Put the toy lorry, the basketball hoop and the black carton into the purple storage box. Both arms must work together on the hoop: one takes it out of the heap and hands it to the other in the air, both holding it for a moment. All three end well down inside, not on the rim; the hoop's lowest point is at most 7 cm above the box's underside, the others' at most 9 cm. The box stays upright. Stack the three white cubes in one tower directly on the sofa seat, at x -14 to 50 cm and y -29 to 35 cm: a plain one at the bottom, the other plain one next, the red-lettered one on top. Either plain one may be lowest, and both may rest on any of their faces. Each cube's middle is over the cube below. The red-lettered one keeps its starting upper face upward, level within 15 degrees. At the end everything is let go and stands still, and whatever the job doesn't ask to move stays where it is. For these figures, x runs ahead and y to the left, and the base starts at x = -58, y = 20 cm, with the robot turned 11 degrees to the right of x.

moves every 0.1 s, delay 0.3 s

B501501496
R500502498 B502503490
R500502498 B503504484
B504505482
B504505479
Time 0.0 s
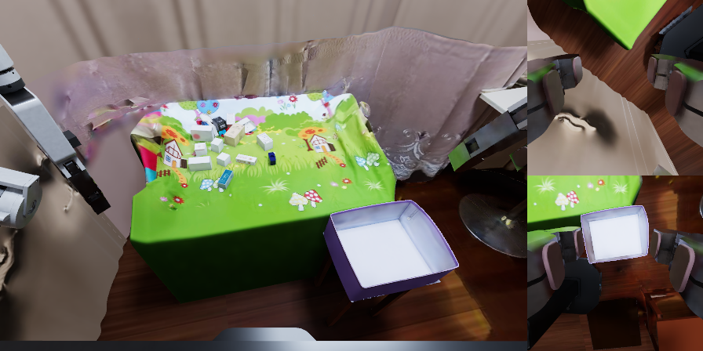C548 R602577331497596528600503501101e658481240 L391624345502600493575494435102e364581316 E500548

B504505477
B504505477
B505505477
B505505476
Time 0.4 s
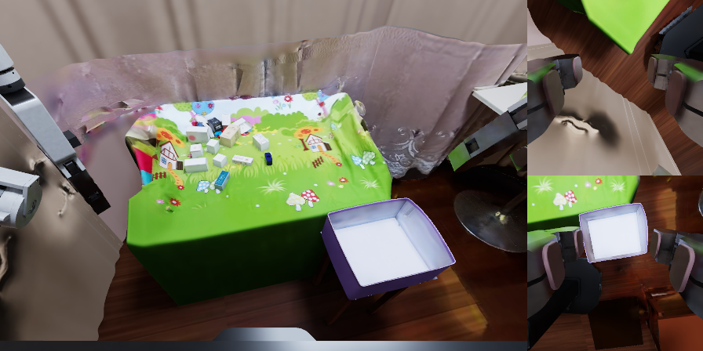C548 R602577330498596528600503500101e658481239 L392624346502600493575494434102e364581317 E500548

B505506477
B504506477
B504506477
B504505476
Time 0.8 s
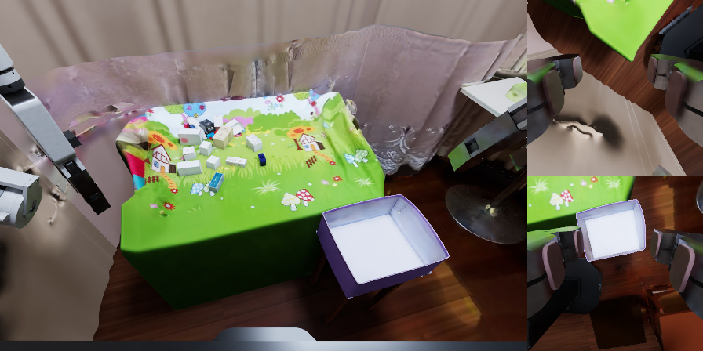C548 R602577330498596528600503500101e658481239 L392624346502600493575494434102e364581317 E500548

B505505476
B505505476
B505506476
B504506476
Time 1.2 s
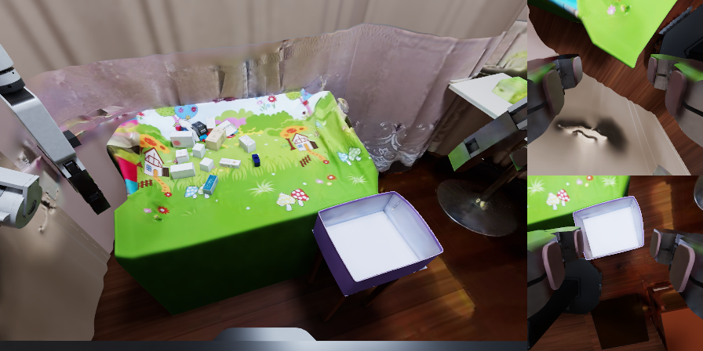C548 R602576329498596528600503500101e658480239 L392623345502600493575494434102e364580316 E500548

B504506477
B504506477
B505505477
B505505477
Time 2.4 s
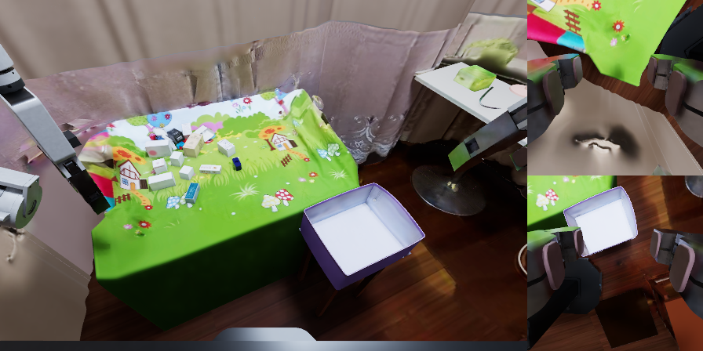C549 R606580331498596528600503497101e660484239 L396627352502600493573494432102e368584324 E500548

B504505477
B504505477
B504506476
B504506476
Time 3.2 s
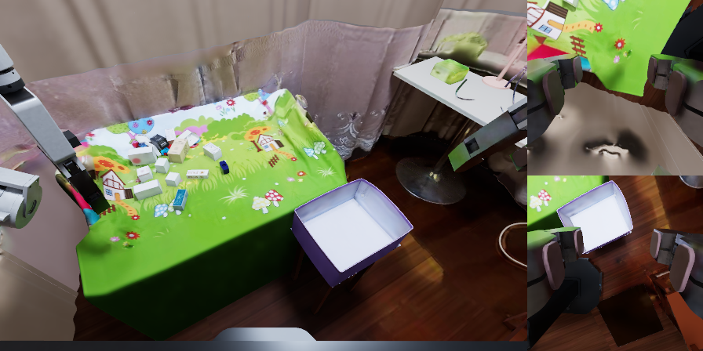C548 R602578328498596528600503498101e656482236 L392625348502600493573494432102e364582320 E500548

B504506477
B504505477
B504505476
B504505476
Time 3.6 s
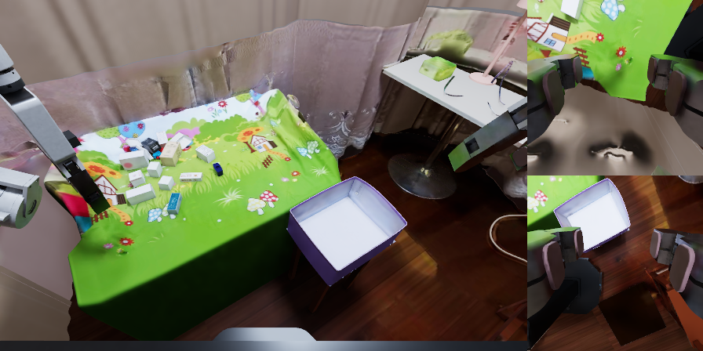C548 R601579326498596528600503500101e658483236 L391625342502600493575494434102e364583313 E500548

B504506476
B504506476
B504506476
B504506476
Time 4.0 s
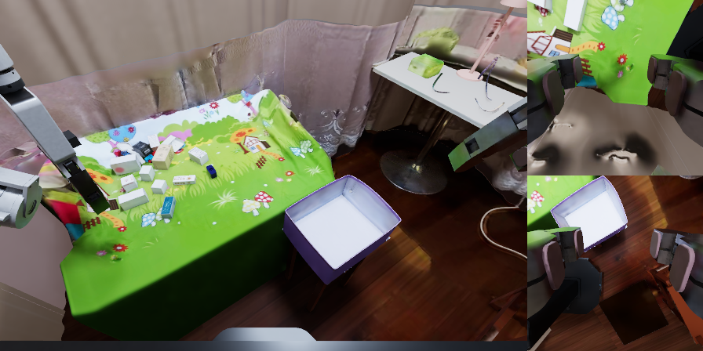C548 R602579326498596528600503499101e658483235 L391625342502600493575494434102e364583314 E500548

B505506477
B505506477
B505506477
B504506477
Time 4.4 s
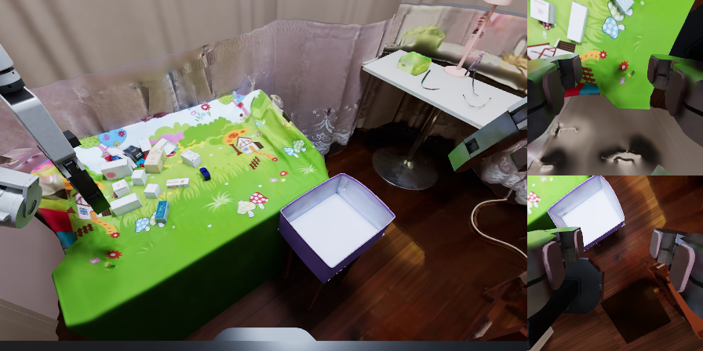C548 R603580327498596528600503498101e658484236 L393627348502600493574494433102e365584319 E500548

B504506476
B504506476
B504506476
B504506476
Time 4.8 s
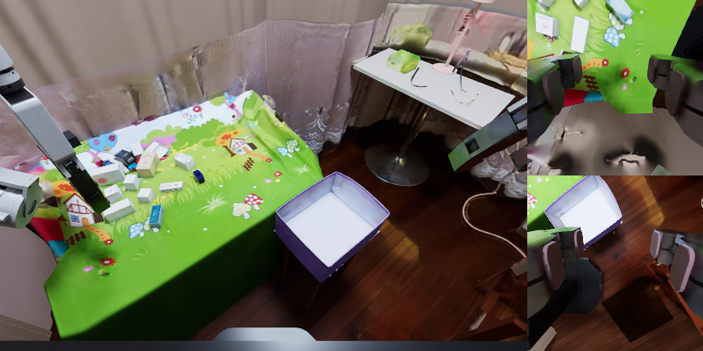C548 R603580328498596528600503498101e658484236 L393627347502600493574494433102e365584318 E500548

B504505476
B504505477
B504506477
B504506477
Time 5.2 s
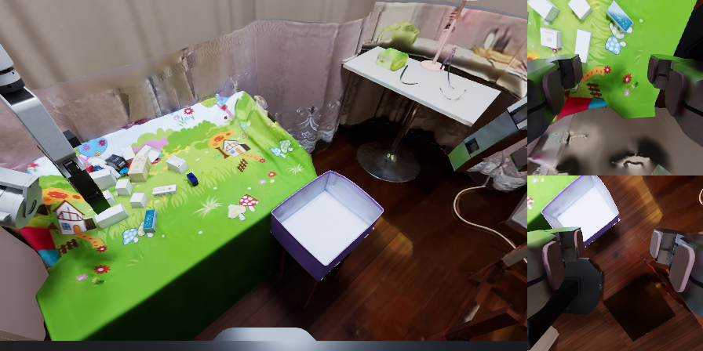C548 R601579330498596528600503499101e656482239 L391625348502600493574494433102e363582320 E500548

B504506477
B504506476
B504506476
B504506476
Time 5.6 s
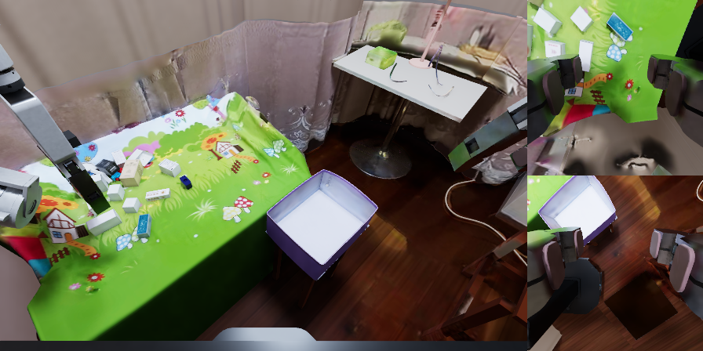C548 R601579330498596528600503499101e656482239 L391625348502600493574494433102e363582320 E500548

B504506476
B504506476
B504506477
B504506477
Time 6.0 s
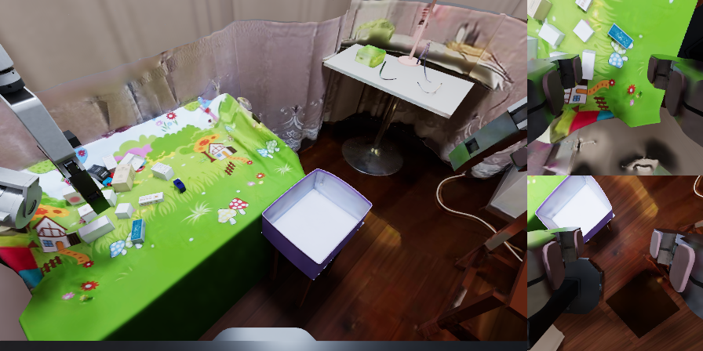C548 R600579333497596528600503501101e657482243 L389625346502600493576494435102e362583317 E500548

B504506477
B504506477
B504506476
B504506476
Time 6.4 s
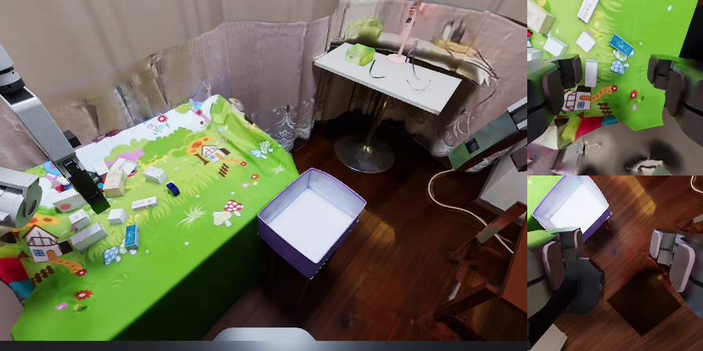C548 R600579333497596528600503501101e657482243 L389625346502600493576494435102e362583317 E500548

B504506476
B504506477
B504506476
B504506477
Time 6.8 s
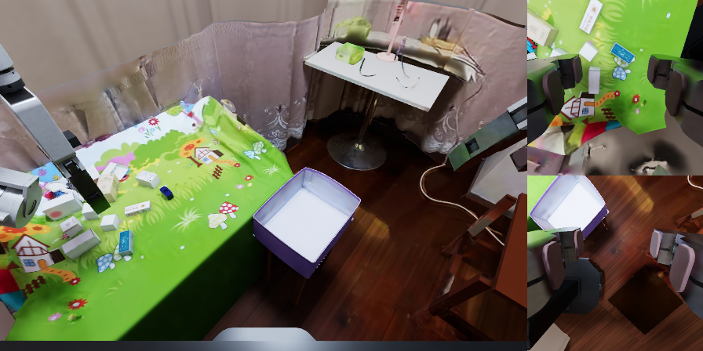C548 R604579327498596528600503498101e659483235 L394626346502600493574494433102e366583318 E500548

B504506477
B504506477
B504506476
B504506476
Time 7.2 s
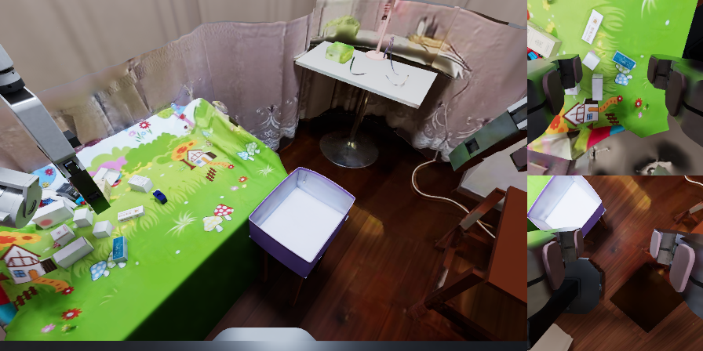C548 R604579327498596528600503498101e659483235 L394626346502600493574494433102e366583318 E500548

B503504482
B502503488
B501502492
hold
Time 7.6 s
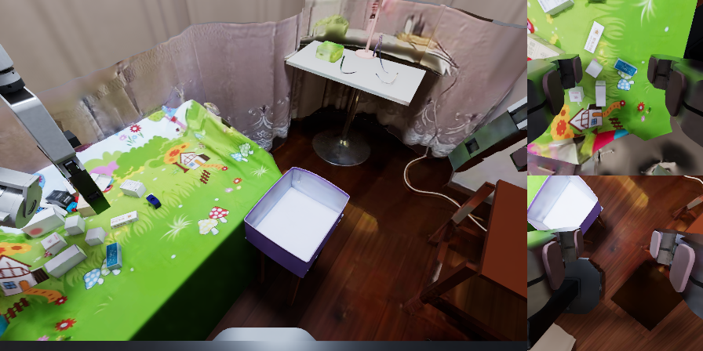C547 R601580333498596528600503500101e657484243 L390626349502600493575494434102e363584320 E500548

hold
hold
hold
hold
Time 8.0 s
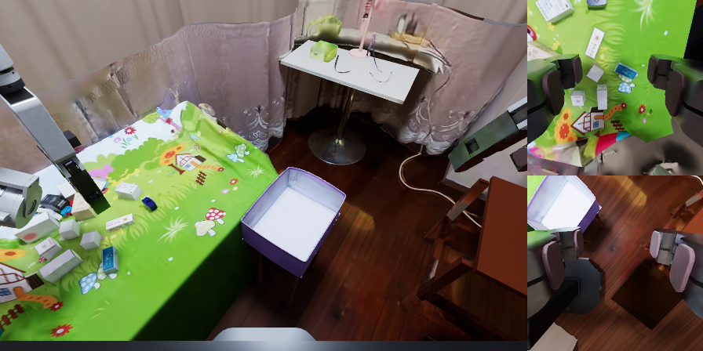C547 R600580334497596528600503501101e657484244 L389626348502600493575494435102e362584319 E500548

hold
E672521
E672521
E630509
E560501
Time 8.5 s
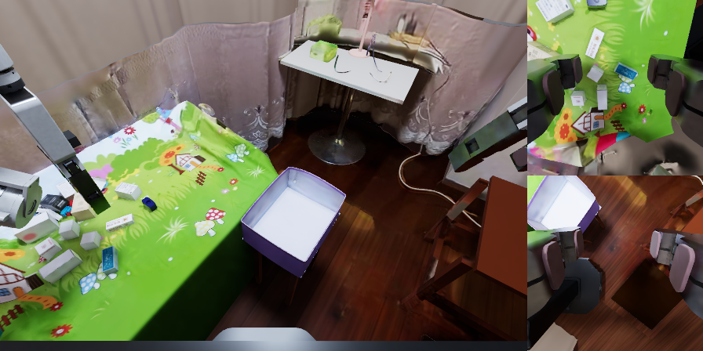C547 R600580334497596528600503501101e657484244 L389626348502600493576494435102e362584319 E513550

E514501
hold
hold
L494503509500498500500
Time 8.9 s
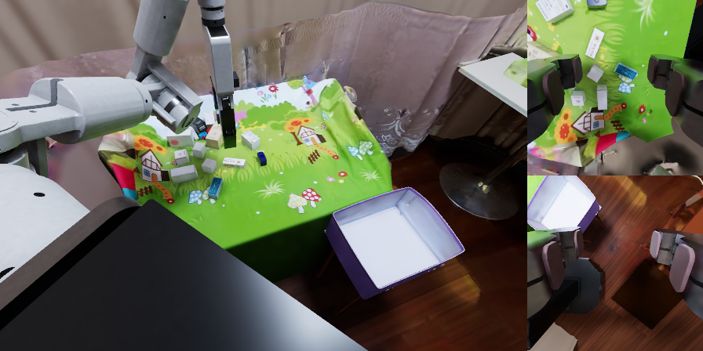C552 R639581259513596524583503444101e635485153 L474627391498600493525494403102e434585383 E534553

L488507518501496500500
L479512529501494500500e460494507
L474515537501493500500e452492507
L466517544502491501500
L466519546502490501500
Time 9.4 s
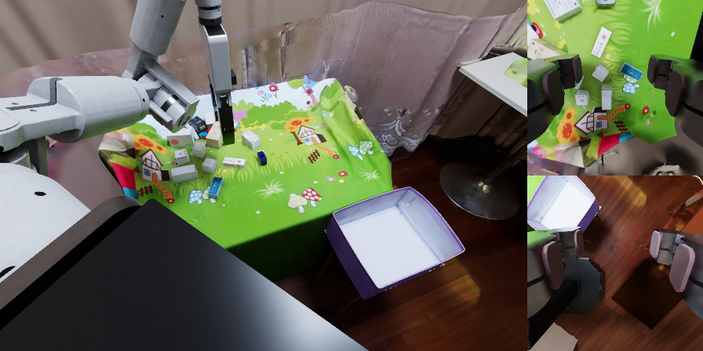C552 R639581259514596524582503443101e634485153 L471630398499600494529494404102e428584384 E534553

L466519547501489501500
L466519547501490500500
L466519546501490500500
L465519546501490500500
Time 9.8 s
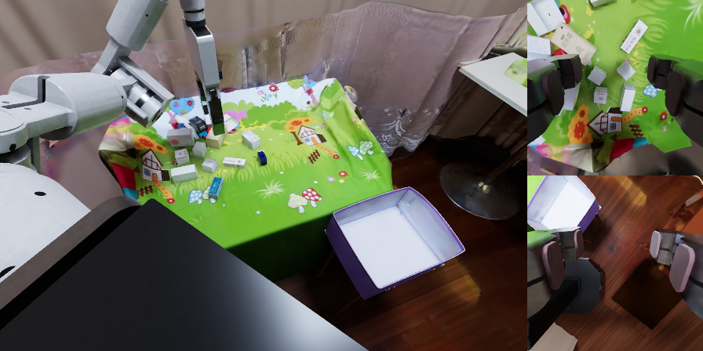C552 R639581259514596524582503444101e634485153 L457637417499600496541497409102e412582385 E534553

L468518543502491500500
L470516540502491501500
L477513531501493501500
L483509523500495500500
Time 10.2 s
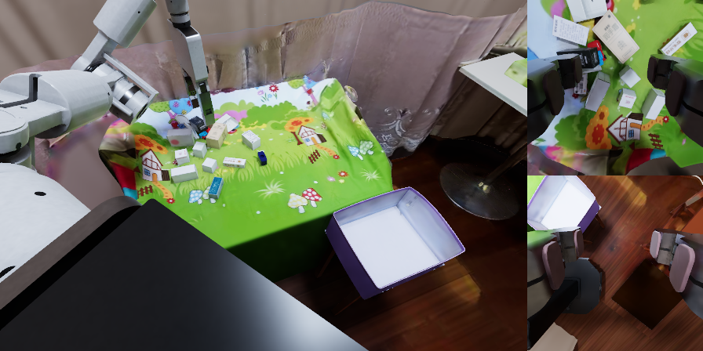C552 R639581259514596524582503444101e634485153 L444645437500600499553499415102e404580385 E534553

L492504511
L498501503
hold
hold
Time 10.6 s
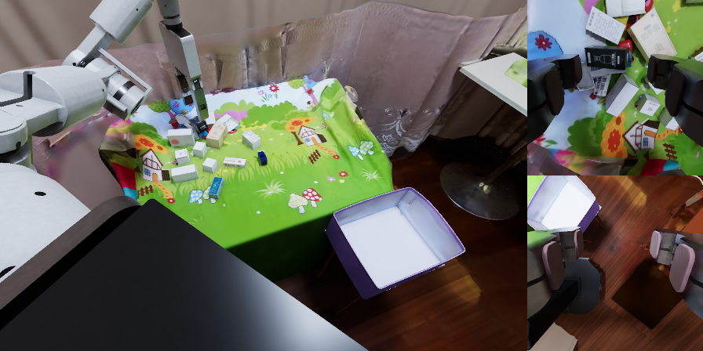C552 R639581259514596524582503444101e634485153 L436650447500600499560499420102e402578385 E534553

hold
L498511506499500493500
L495522511498501486500
L492529509498500485500
L494530505498499485500
L497526500498499491500
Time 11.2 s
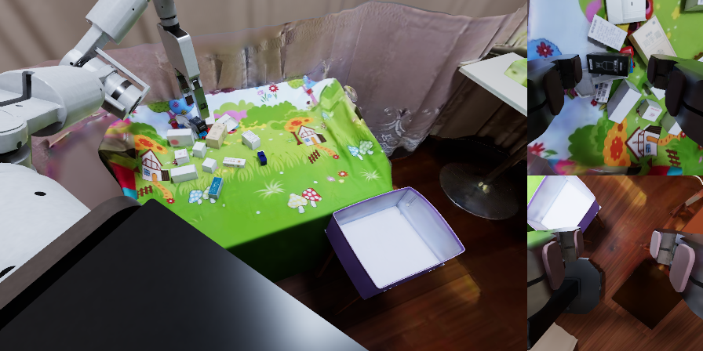C552 R639581259514596524582503443101e634485153 L437654449510599498558492419102e398579384 E534553

L498522498
L501516498
L501512498
L501509498
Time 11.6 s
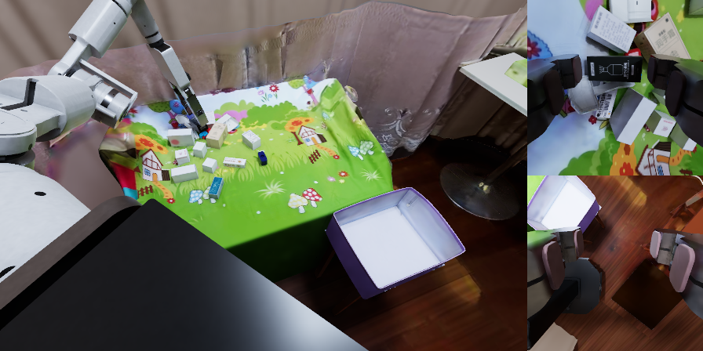C552 R639581259513596524583503444101e634485153 L435665450524597496557482420102e391584381 E534553

L500506498
L500503499
L500502500
L500501500500500500473
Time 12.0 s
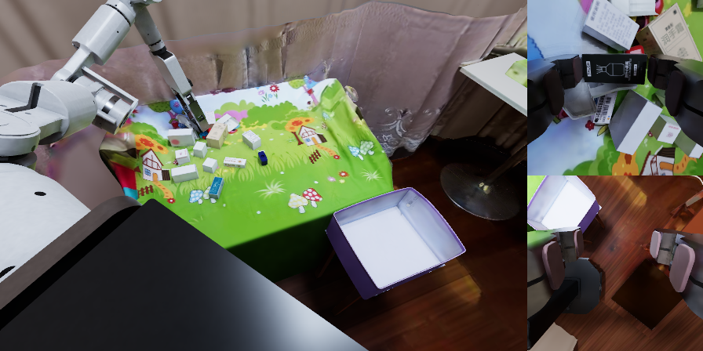C552 R639581259514596524582503444101e634485153 L436669449524597496557482420102e391587380 E534553

L500501500500500500473
hold
L500500500500500500513
hold
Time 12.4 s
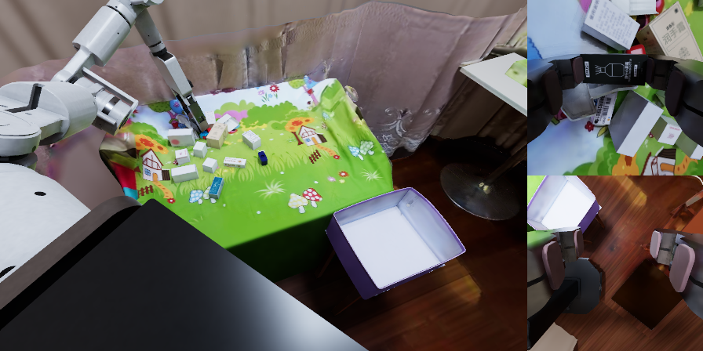C552 R639581259514596524582503444101e634485153 L436669449524597496557482420074e391587379 E534553

L500500500500500500507
hold
hold
L500500500500500501505
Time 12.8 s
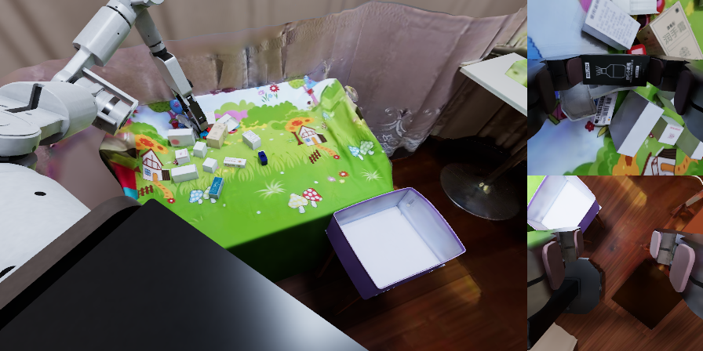C552 R639581259514596524582503444101e634485153 L436669449524597496557482420077e391587379 E534553

hold
hold
hold
hold
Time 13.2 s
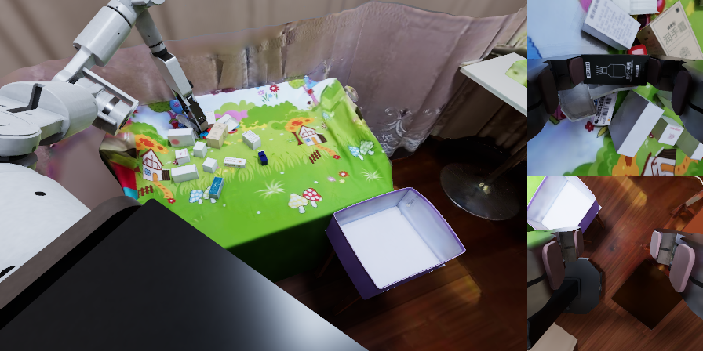C552 R639581259514596524582503443101e634485153 L436669449523597496557483420076e391587380 E534553

L500495500
L501490501
L502484502
L502479502
L503476502500500499460
L503474503500500499460
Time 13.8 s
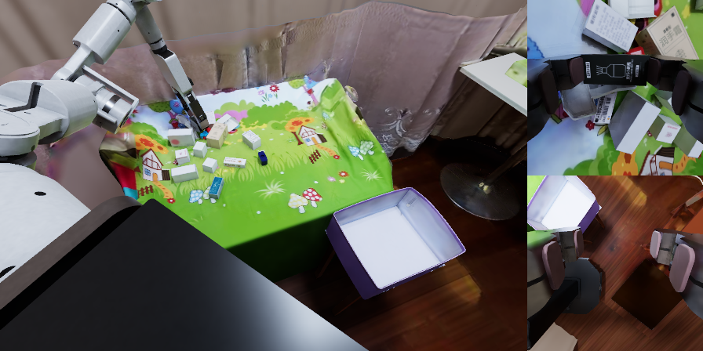C552 R639581259514596524582503444101e634485153 L437665450523597496557483419076e392585380 E534553

L502476503501500500460
L503480502501500500460
L501489501500500500460
L500496501500500500460
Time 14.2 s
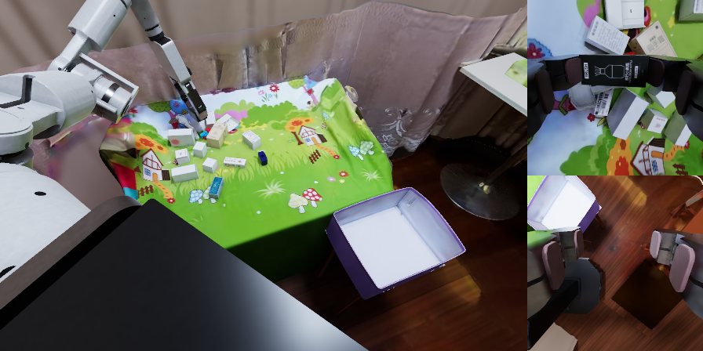C552 R639581259514596524582503443101e634485153 L437656451524597496557483420069e393580382 E534553

hold
hold
hold
L510500494
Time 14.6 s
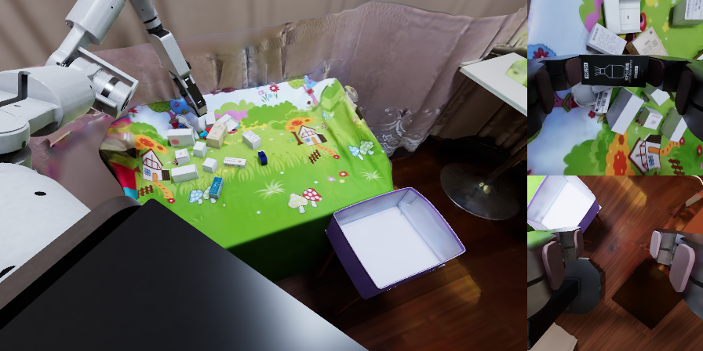C552 R639581259514596524582503444101e634485153 L438653451524597497557483420069e394579383 E534553

L520499487500501501490
L533499478501503501490
L542499473502503501490
L549500467502504501490
L554499464502504501490
L557499463502505501490
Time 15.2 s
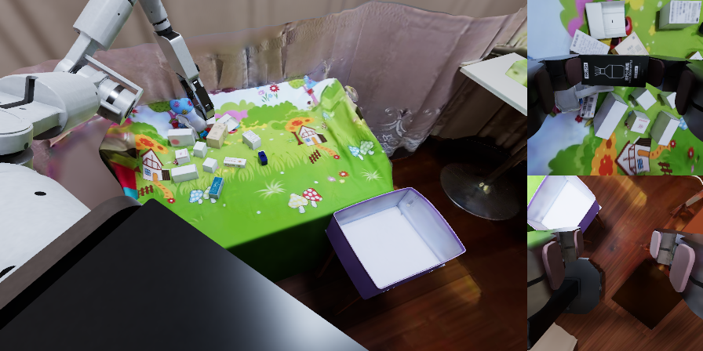C552 R639581259514596524582503443101e634485153 L450652443522597497556485418069e397584382 E534553

L557499462501505501490
L556498462501504501490
L556498462502504501490
L556499461502504501490
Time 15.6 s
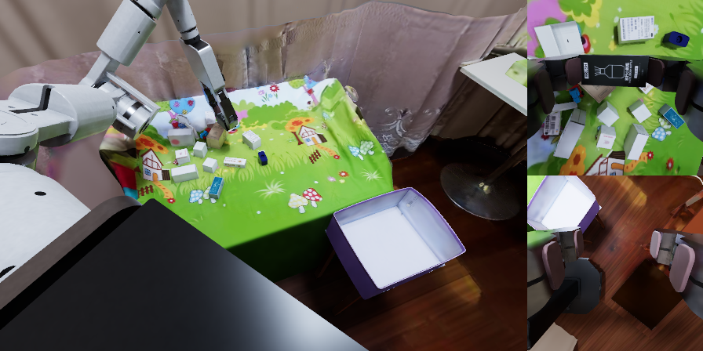C552 R639581259514596524582503443101e634485153 L473652427521598498551487415069e407592381 E534553

L555499459502504501490
L554499458502504501490
L554500457502504501490
L553500456501504500490
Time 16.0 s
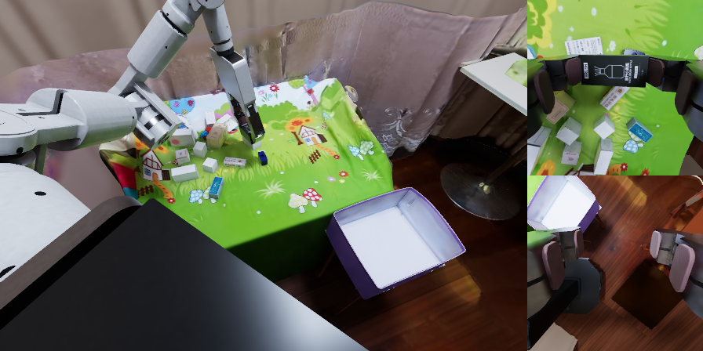C552 R639581259514596524582503443101e634485153 L496651411518598499548491413069e423596380 E534553

L552500455501504500490
L550501454502504501490
L550502453502504501490
L549503452501503501490
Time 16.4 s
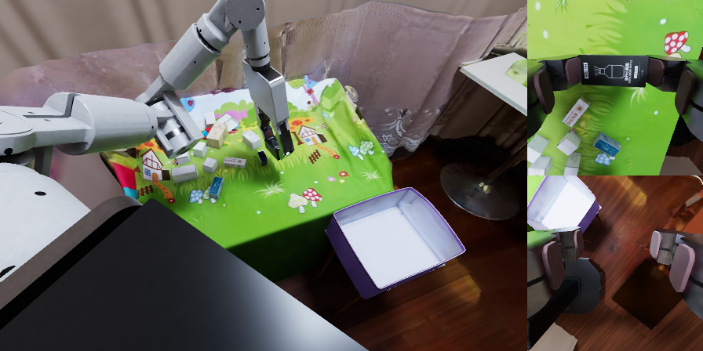C552 R639581259514596524582503443101e634485153 L520652391517599501544494410069e443598376 E534553

L548503451501503501490
L547503450501504501490
L546503449501503500490
L545504449501503500490
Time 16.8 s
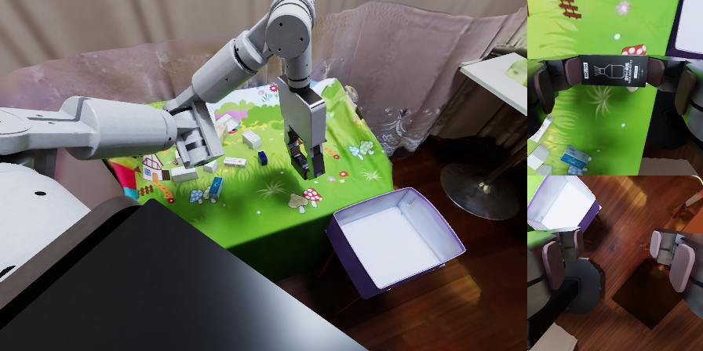C552 R639581259514596524582503443101e634485153 L537653374516599503540496409069e459598369 E534553

L544504449501503501490
L543506449501503501490
L543507449501503501490
L540517454e528489474
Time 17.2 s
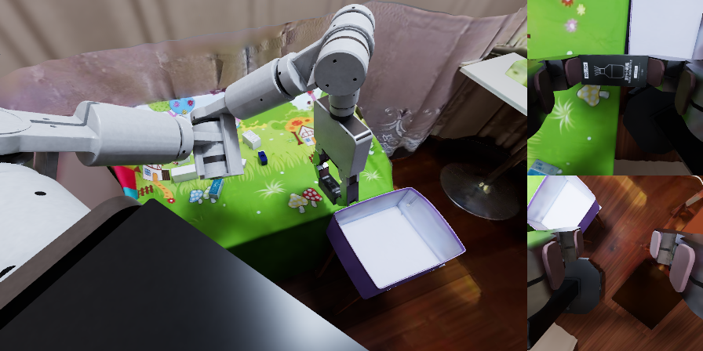C552 R639581259514596524582503443101e634485153 L556654353515599504537498407069e475595359 E534553

L536525458501502500490e522493476
L523538472
L516547480501501501490
L505553491
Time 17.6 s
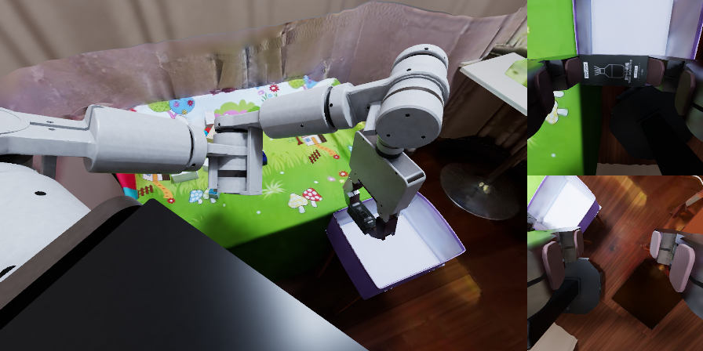C552 R639581259514596524582503443101e634485152 L574661334515599505534500406069e487593348 E534553

L500553496
L498547500
L498540500e492528486
L498528499e494525483
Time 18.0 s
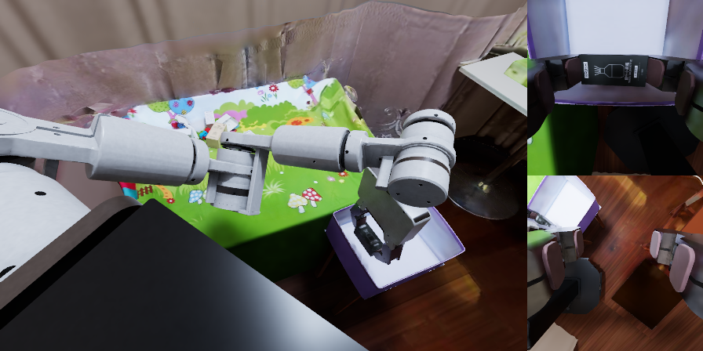C552 R639581259514596524582503443101e634485153 L578681329514599505534500406069e488599342 E534553

L498521495
L500516498
L500515500
L499509500500500500540e498511490
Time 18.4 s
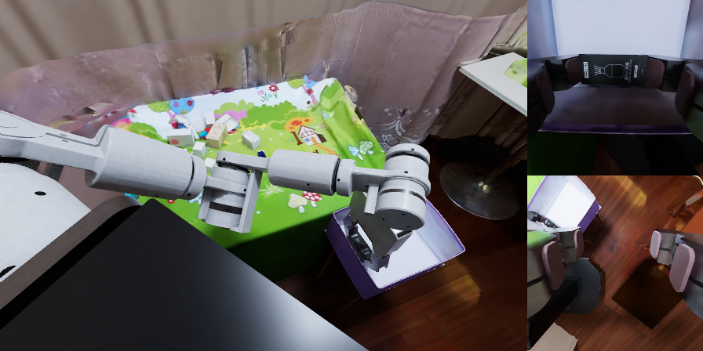C552 R639581259514596524582503443101e634485153 L578695329514599505534500406069e485609338 E534553

L499502500500500500540e499510489
L500498497499500500540
L501495499
L500496500
